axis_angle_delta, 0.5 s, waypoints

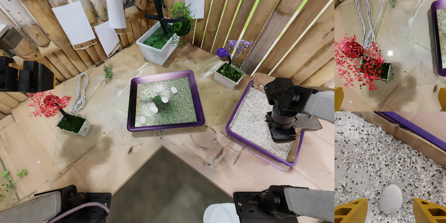R 235 -408 65, -2 -50 -87, -100 5 0, 46. L 272 348 307, 46 -2 -89, -3 -100 1, 94. Camera 48 15 560, 49 0 -87, 0 -100 0

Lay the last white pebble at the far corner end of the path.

right position: -0.4 -0.5 -2.5; rotation: -0.01 0.93 0.37 1.1; gripper: 4.7
left position: 0.0 0.0 0.0
